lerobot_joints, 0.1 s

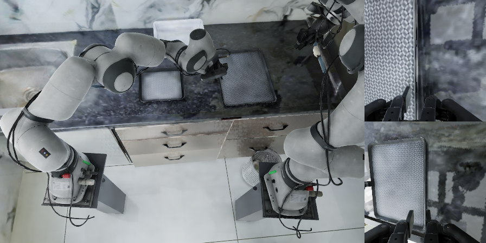R joints -16 19 1 -105 22 112 -35, 583 -533 211, -8 38 -92, 14 -91 -39, 22. L joints -38 63 -16 -70 0 150 127, 523 -183 19, 5 -38 -92, -15 91 -38, 26. Camera -280 -11 1125, 44 1 -90, 5 -100 1
{"right_j1.pos": -16.2, "right_j2.pos": 19.1, "right_j3.pos": 1.4, "right_j4.pos": -105.2, "right_j5.pos": 21.5, "right_j6.pos": 112.0, "right_j7.pos": -34.9, "right_grip.pos": 25, "left_j1.pos": -37.8, "left_j2.pos": 63.0, "left_j3.pos": -15.5, "left_j4.pos": -70.1, "left_j5.pos": 0.2, "left_j6.pos": 150.1, "left_j7.pos": 127.0, "left_grip.pos": 29}

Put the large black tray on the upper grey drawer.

{"right_j1.pos": -16.3, "right_j2.pos": 19.1, "right_j3.pos": 1.7, "right_j4.pos": -105.4, "right_j5.pos": 21.5, "right_j6.pos": 112.9, "right_j7.pos": -34.8, "right_grip.pos": 25, "left_j1.pos": -38.0, "left_j2.pos": 64.0, "left_j3.pos": -15.3, "left_j4.pos": -69.3, "left_j5.pos": 0.3, "left_j6.pos": 151.0, "left_j7.pos": 126.8, "left_grip.pos": 30}
